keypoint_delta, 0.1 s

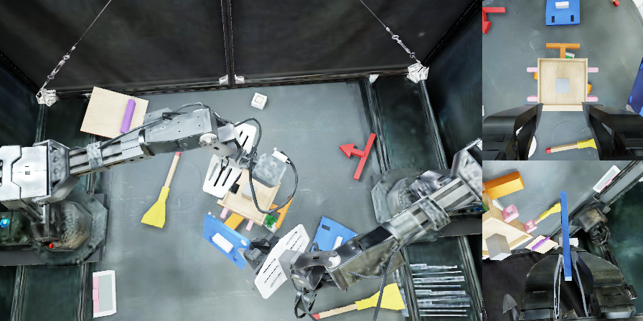R -1 721 55, -65 73 18, -62 -38 -69, 8. L -9 708 202, 26 96 -12, -43 0 -90, 49. Camera 981, -1 95 32, 100 1 0

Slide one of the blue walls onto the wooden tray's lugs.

R497534493495488521508504525 L501515501495499496499500504
